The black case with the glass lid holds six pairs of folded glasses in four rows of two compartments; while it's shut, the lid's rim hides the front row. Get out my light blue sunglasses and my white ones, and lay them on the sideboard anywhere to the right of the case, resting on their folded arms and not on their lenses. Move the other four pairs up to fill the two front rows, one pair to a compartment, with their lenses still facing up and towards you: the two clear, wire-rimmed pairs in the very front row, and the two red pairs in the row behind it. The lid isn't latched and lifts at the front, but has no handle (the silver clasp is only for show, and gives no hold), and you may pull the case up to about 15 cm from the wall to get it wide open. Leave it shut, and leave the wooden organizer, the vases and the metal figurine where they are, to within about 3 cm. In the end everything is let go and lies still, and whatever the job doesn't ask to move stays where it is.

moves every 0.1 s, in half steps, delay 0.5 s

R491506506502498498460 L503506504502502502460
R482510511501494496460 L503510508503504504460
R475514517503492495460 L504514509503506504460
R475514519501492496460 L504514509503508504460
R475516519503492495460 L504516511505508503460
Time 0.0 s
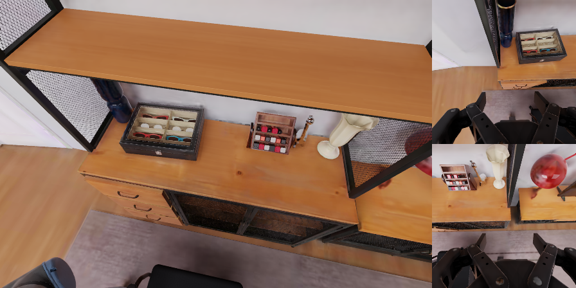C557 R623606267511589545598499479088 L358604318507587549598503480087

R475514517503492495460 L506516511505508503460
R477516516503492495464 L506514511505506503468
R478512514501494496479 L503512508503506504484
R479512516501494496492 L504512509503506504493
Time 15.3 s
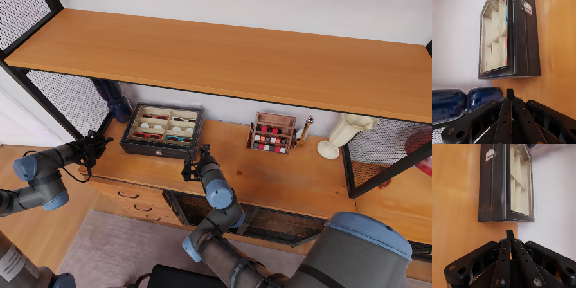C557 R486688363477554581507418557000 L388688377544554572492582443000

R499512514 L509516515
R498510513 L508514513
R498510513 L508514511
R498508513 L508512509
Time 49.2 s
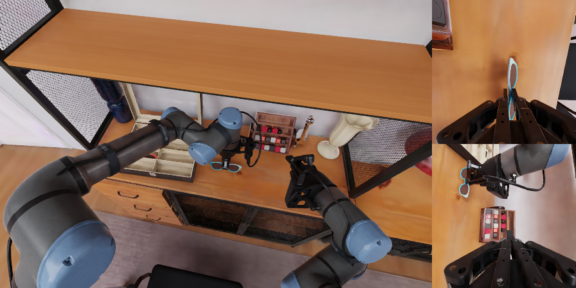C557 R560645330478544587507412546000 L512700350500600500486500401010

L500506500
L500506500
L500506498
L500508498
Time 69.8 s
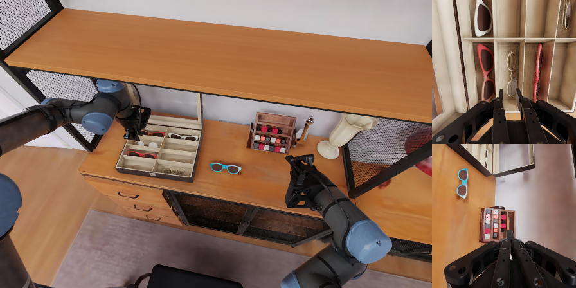C557 R560645330478544587507412546000 L414694381500600500486500401025

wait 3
L508504501
L516508499
L524510498
L522508498
L514504499
L512502500
L514502499
L516504499
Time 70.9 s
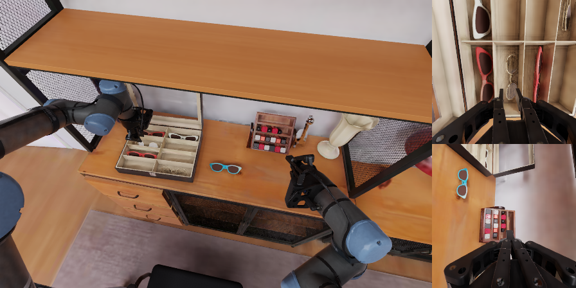C557 R560645330478544587507412546000 L417696380500600500486500401025

L509508503
L503510504
L500512502
L500510502
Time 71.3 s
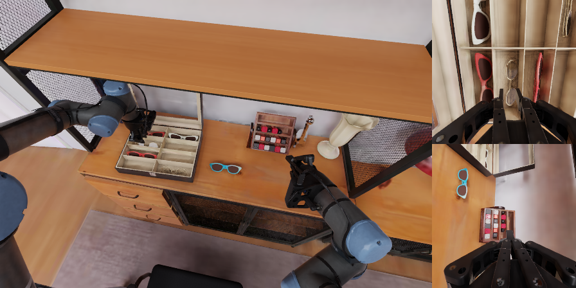C557 R560645330478544587507412546000 L419697380500600500486500401025

L500512500
L500510502
L500508500
L500508500
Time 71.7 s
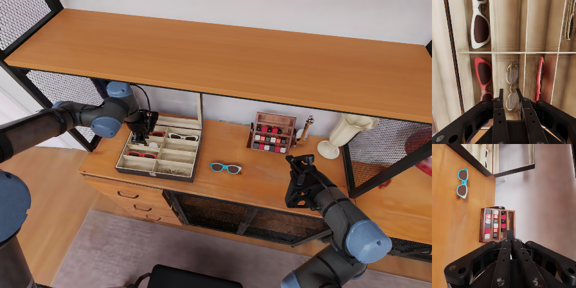C557 R560645330478544587507412546000 L420698380500600500486500401025

L500508500
L500508500
L500504500
L500504500
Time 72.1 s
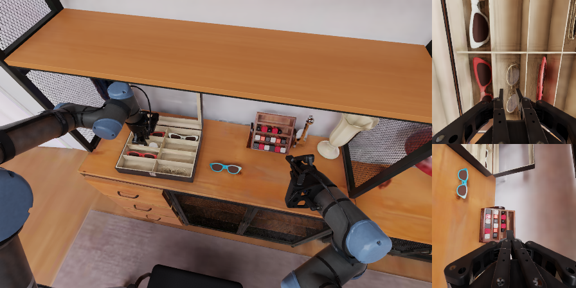C557 R560645330478544587507412546000 L420700380500600500486500401025

L500504502
L500506502
L500506500
L500504500
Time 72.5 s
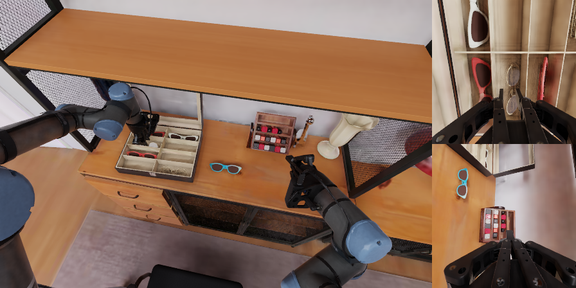C557 R560645330478544587507412546000 L420702380500600500486500401025

L500504500
L500506502
L500506500
L500506500
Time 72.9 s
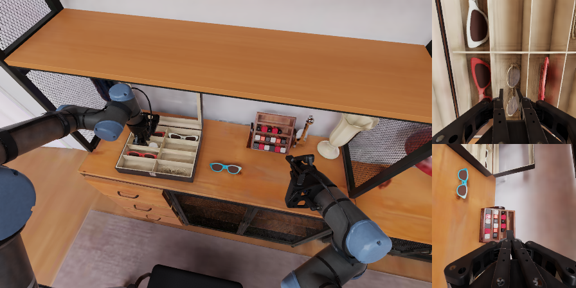C557 R560645330478544587507412546000 L420703380500600500486500401025

hold
hold
hold
hold
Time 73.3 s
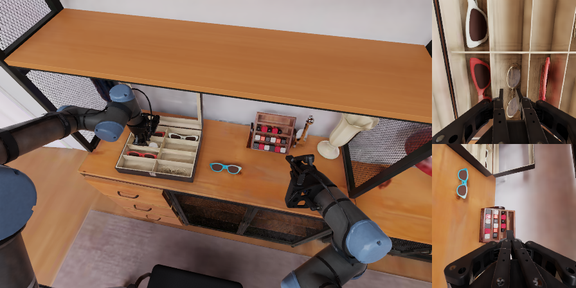C557 R560645330478544587507412546000 L420704380500600500486500401025

hold
L500500500500500500475
L500500500500500500475
L500500500500500500476
L497494496500500500483
L498496498500500500484
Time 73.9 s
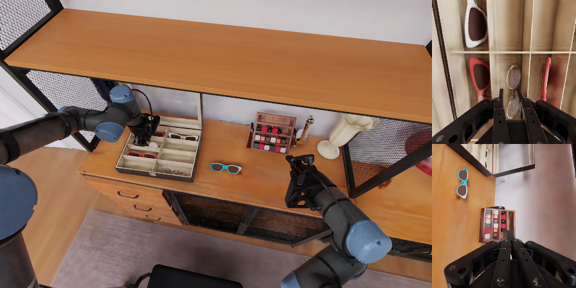C557 R560645330478544587507412546000 L420704380500600500486500401024

L498496498500500500484
L500494498
L500492498
L500482500
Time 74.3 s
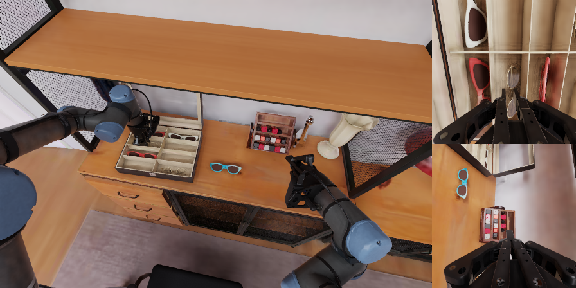C557 R560645330478544587507412546000 L420703380500600500486500401016

L498470500
L498468502
L500466502
L500466502
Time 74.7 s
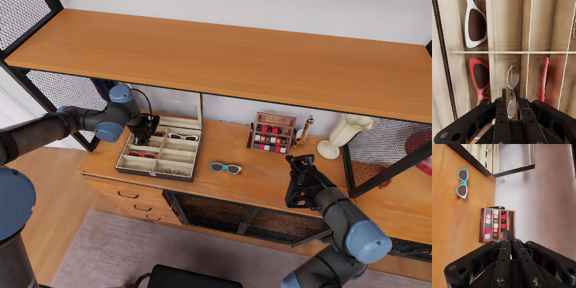C557 R560645330478544587507412546000 L420703379500600500486500401015

L500466502
L498466502
L499464504
L499466504
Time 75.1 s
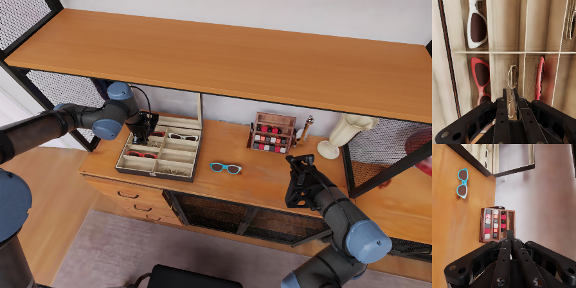C557 R560645330478544587507412546000 L420699379500600500486500401013

L500466502
L500464502
L500464502
L498478502
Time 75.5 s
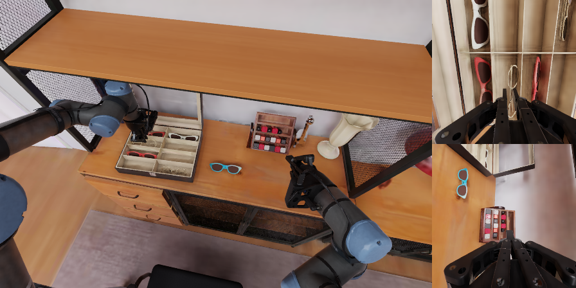C557 R560645330478544587507412546000 L420693379500600500486500401013

L498490502
L498494502
L500494502
L500494502
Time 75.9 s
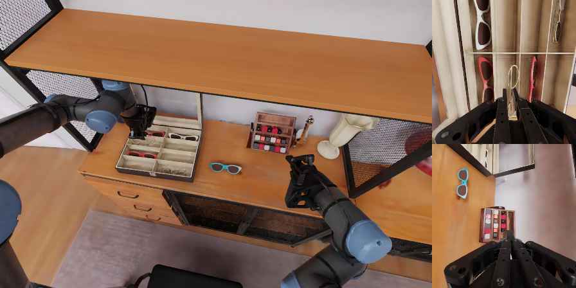C557 R560645330478544587507412546000 L420688379500600500486500401013

L500494502
L498494502
L498494502
L498494500
L500496500
L500496500
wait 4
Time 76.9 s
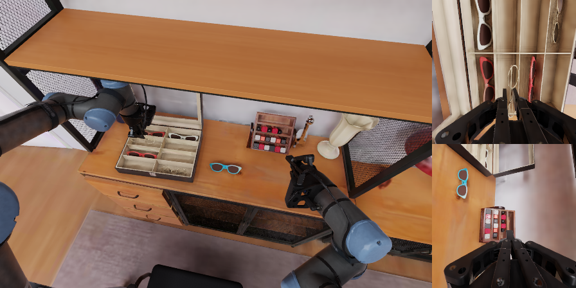C557 R560645330478544587507412546000 L420688379500600500486500401013

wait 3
L497498484
L492498445
L485500397
L481504363
L481506363
L486506399
L493504452
L500502490
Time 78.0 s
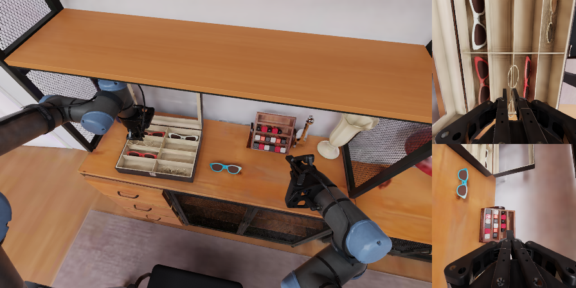C557 R560645330478544587507412546000 L418688367500600500486500401013

hold
hold
hold
hold
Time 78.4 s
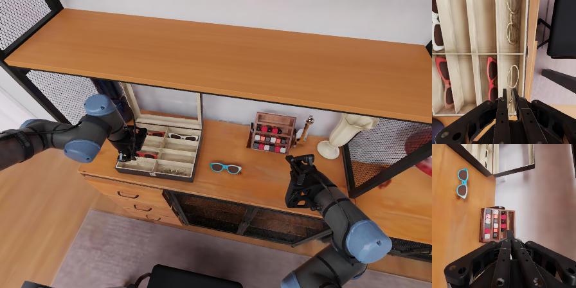C557 R560645330478544587507412546000 L416688351500600500486500401013

L500506502
L498512502
L498522500
L498526498
L500520498
L500518498
L500518498
L500520498
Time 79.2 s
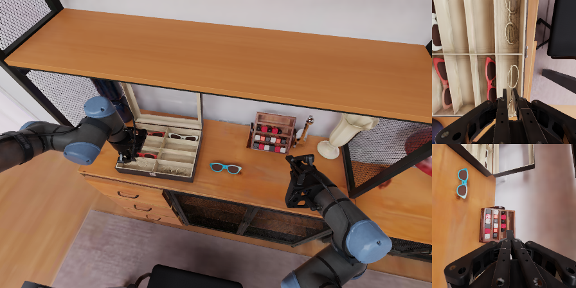C557 R560645330478544587507412546000 L416690352500600501486500401013

L500518498
L500518498
L500518498
L500516498
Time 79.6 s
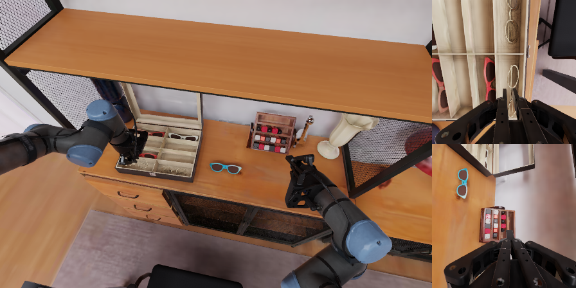C557 R560645330478544587507412546000 L416693352500600500486500401013

L500514498
L500512498
L500512498
L500512498
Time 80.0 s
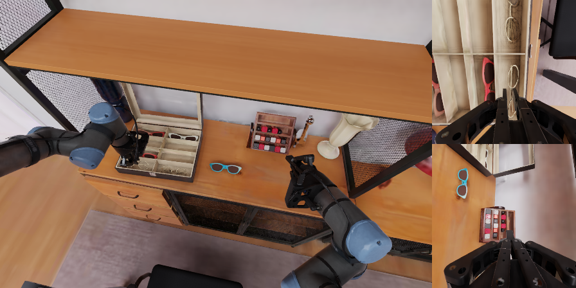C557 R560645330478544587507412546000 L416696352500600501486500401013

L500510498
L500510498
L500508498
L500508498
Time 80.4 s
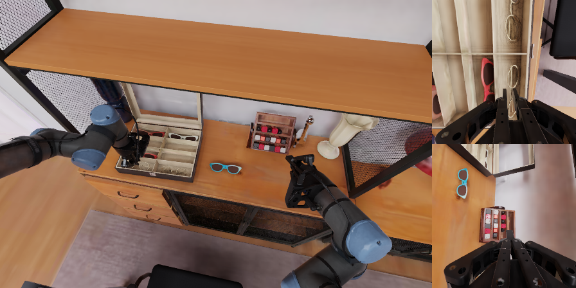C557 R560645330478544587507412546000 L416698352500600501486500401013

L500508498
L500508498
L500508498
L500508498
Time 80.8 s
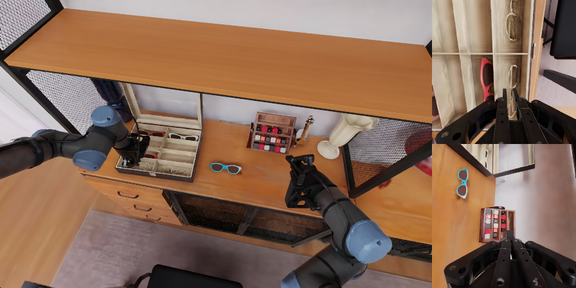C557 R560645330478544587507412546000 L416699352500600500486500401013

L500508498
L500508498
L500508498
L499508496
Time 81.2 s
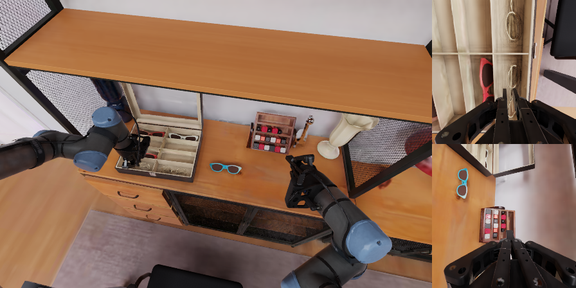C557 R560645330478544587507412546000 L416700352500600501486500401013

L499508496
L500506498
L500504498
hold
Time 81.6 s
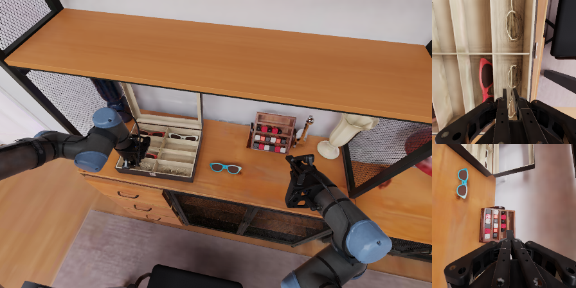C557 R560645330478544587507412546000 L416701352500600501486500401013

hold
hold
L500502500498500500514
L500500500498500500512
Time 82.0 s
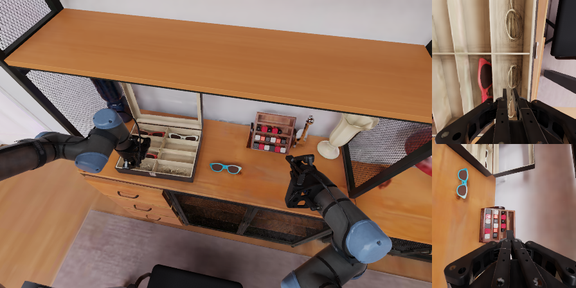C557 R560645330478544587507412546000 L416702352500600500486500401013

L500500500500500500512
hold
hold
hold
L500486500
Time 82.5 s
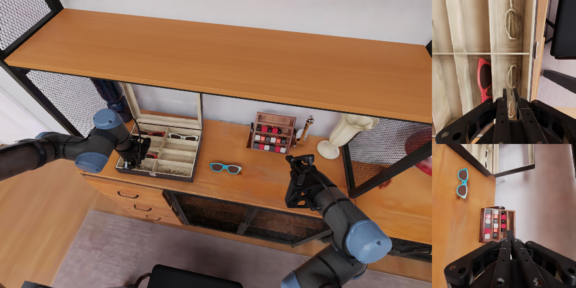C557 R560645330478544587507412546000 L416702351499600500486500401021

L500474500
L500470500
L500470502
L500468502
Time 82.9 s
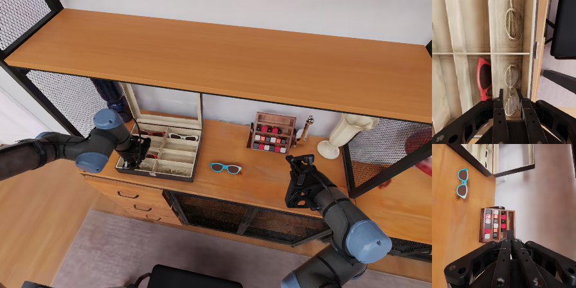C557 R560645330478544587507412546000 L416702351500600500486500401025

L500470502
L500482500
L500494500
hold
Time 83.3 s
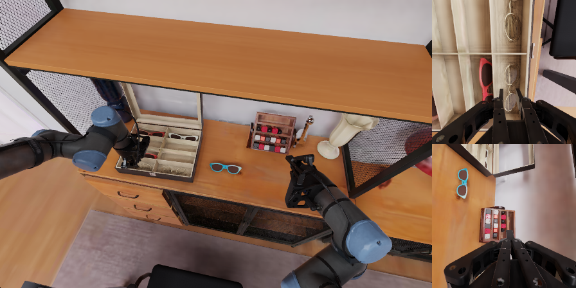C557 R560645330478544587507412546000 L416698351500600500486500401025

hold
hold
L500498522
L504494577506500499500
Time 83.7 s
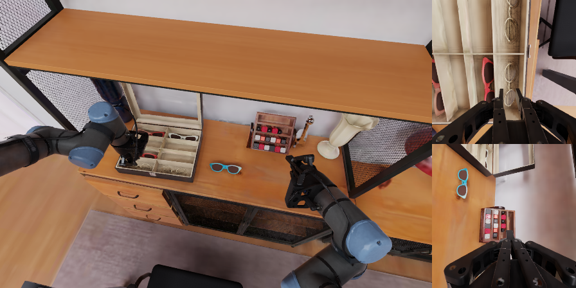C557 R560645330478544587507412546000 L416694351500600500486500401025

L504496644512500498500
L502500689516500497500
L498504700516500497500
L495510674514500497500
L494512615510500498500
L497508551
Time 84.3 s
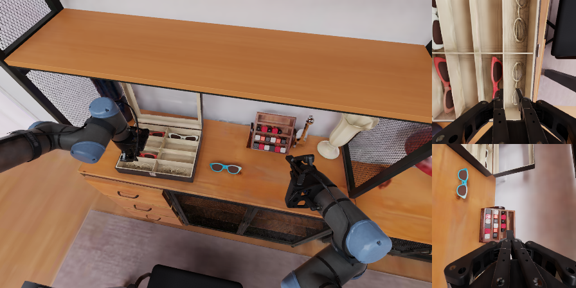C557 R560645330478544587507412546000 L417693368501600505486505401025

L498504513
L500504502
L500504502
L500504500
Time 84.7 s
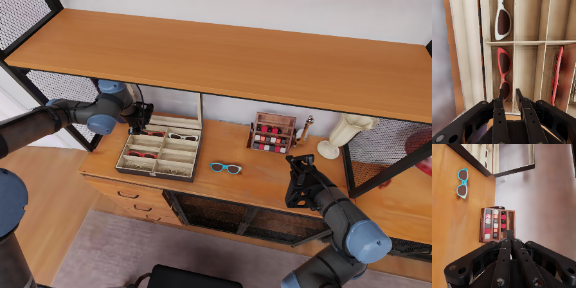C557 R560645330478544587507412546000 L416694395502599513486513402025

L500504500
L500504500
L500504500
L500504500
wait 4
L508504497496500501500
L515508495494500501500
L521510492490500502500
L521510492492500501500
L513506496494500501500
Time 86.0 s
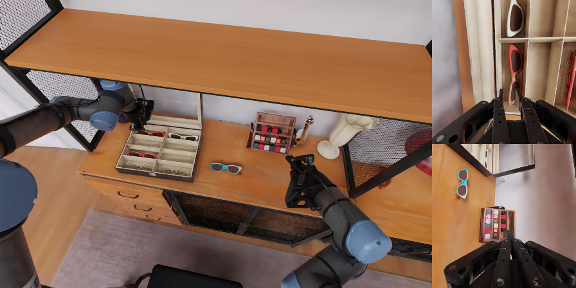C557 R560645330478544587507412546000 L416694397502599513486513402025

L511506496494500501500
L511506496494500501500
L513506496
L508510497
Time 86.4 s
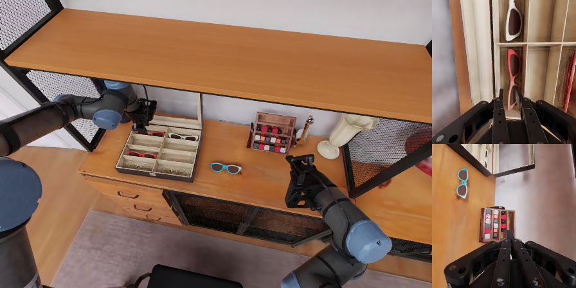C557 R560645330478544587507412546000 L420696396501600508486509401025

L504512499
L500514500
L500514498
L500512498
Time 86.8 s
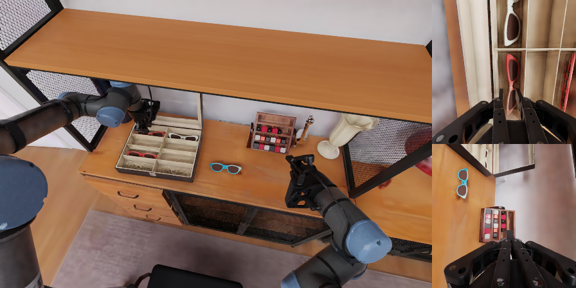C557 R560645330478544587507412546000 L422697395501600506486506401025

L500512498
L500510500
L500510498
L500510498
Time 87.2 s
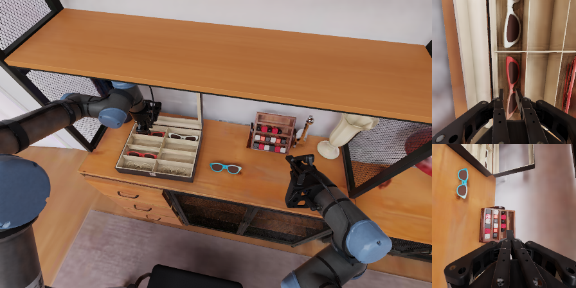C557 R560645330478544587507412546000 L422699395501600506486506401025

L500508498
L500508500
L500506500
L500506500
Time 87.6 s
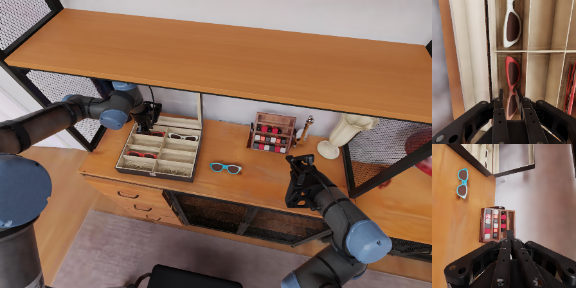C557 R560645330478544587507412546000 L422700395501600506486506401025

L500506500
L500506500
L500508498
L500508498
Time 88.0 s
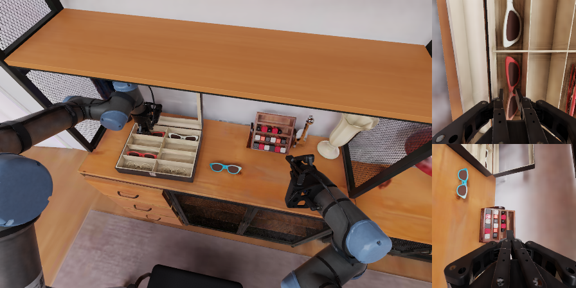C557 R560645330478544587507412546000 L422702395501600505486506401025

L500508498
L500506498
L500506498
L500506498
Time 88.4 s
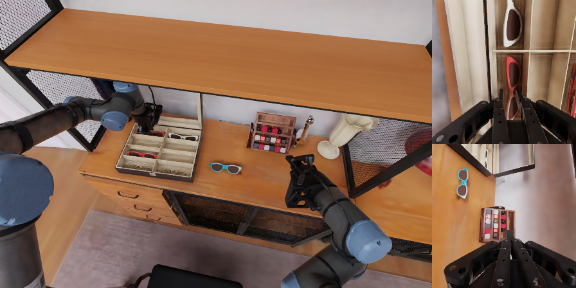C557 R560645330478544587507412546000 L422702395501600506486506401025

L500504500
hold
hold
hold
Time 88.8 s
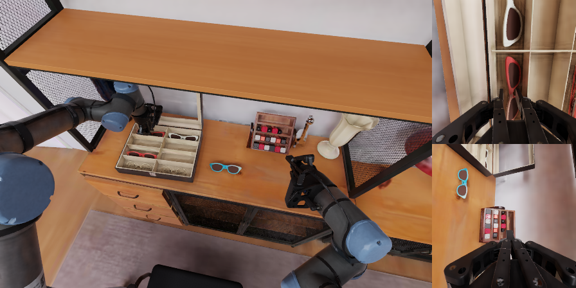C557 R560645330478544587507412546000 L422703395501600506486506401025

hold
L500500498498500500475
L500500498498500500475
L500500500498500500476
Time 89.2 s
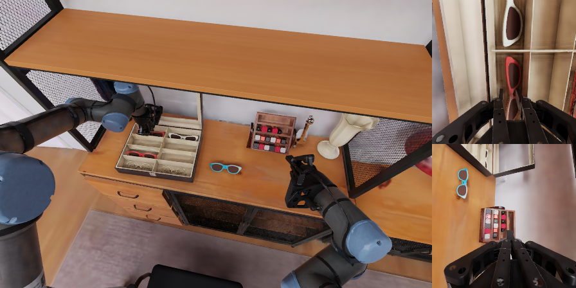C557 R560645330478544587507412546000 L422704395501600506486506401025

L500502500500500500483
L500502500500500500483
L500502498500500500483
L500500498
L500498498
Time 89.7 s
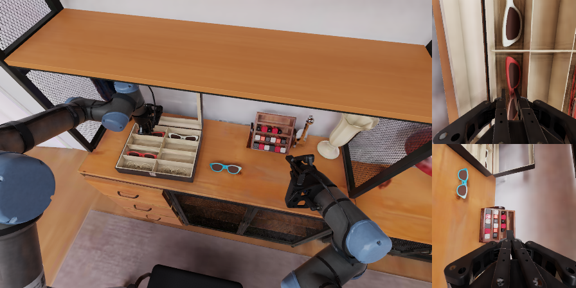C557 R560645330478544587507412546000 L422703395501600505486505401017

L500486498502500500490
L500474498
L500470500504500499490
L500470500506500499487
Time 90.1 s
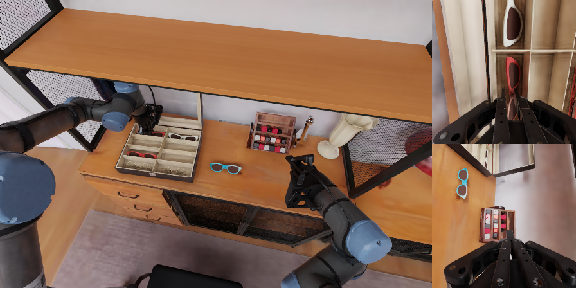C557 R560645330478544587507412546000 L422703395501600505486505401017

L500466502508500499488
L500470500506500499488
L500468500
L500468500504500499490
L500470500
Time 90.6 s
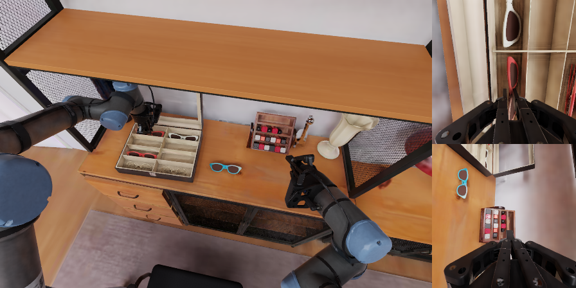C557 R560645330478544587507412546000 L422699395501600507486507401012

L500468502506500499490
L500468500506500499490
L500468500506500499490
L500482500
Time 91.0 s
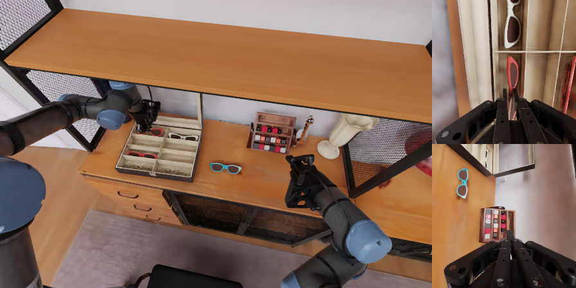C557 R560645330478544587507412546000 L422694395502600510486510402012

L500492500
L500496498
L500496498
hold
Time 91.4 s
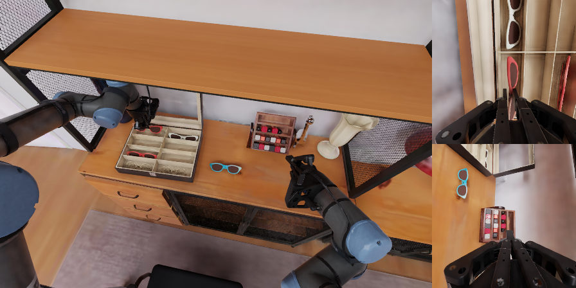C557 R560645330478544587507412546000 L422689395502599513486513402012

hold
hold
hold
hold
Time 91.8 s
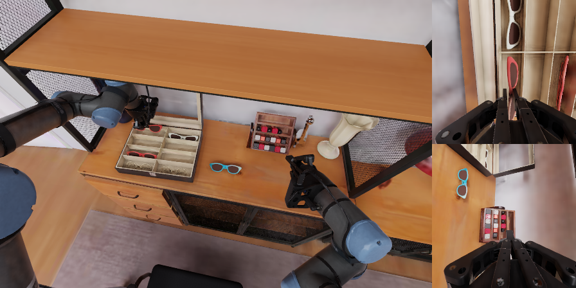C557 R560645330478544587507412546000 L422689395502599513486513402012

L552500462496500501490
L657500370484500501490
L738500278474500503490
L670500329480500504490
L604500377489500504490
L534500453
L528500464
hold
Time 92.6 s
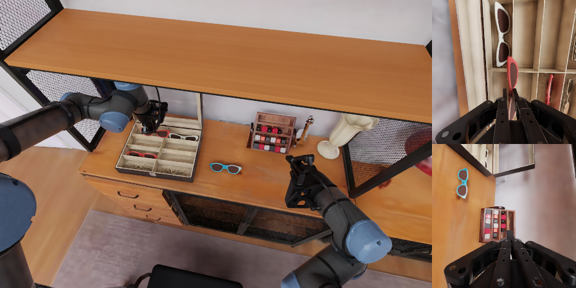C557 R560645330478544587507412546000 L449688371501600503486503401012

hold
hold
L498506500
L498514500
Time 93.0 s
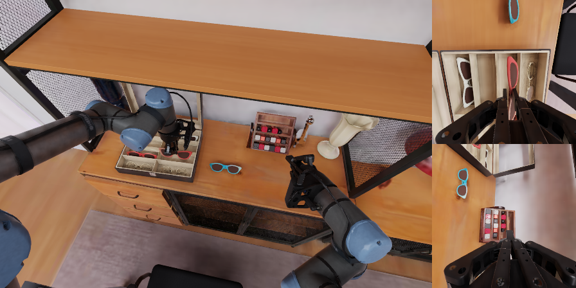C557 R560645330478544587507412546000 L458688360500600500486500401012

L498522500
L498528500
L500520500
L500520498
L500520498
L500522498
L500520500
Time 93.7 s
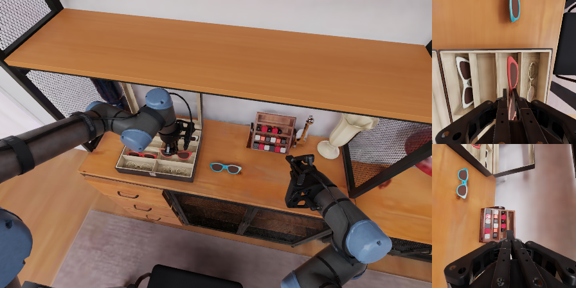C557 R560645330478544587507412546000 L458691360500600500486500401012

L500520500
L500520498
L500518498
L500516498
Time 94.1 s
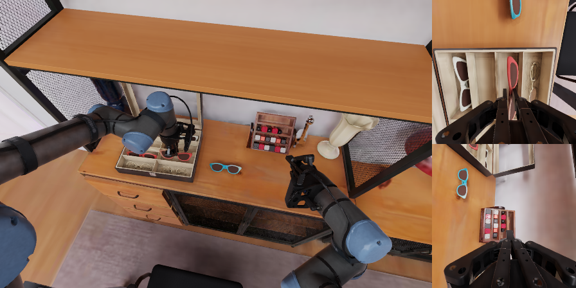C557 R560645330478544587507412546000 L458694360500600500486500401012

L500514500
L500514498
L500512498
L500512498
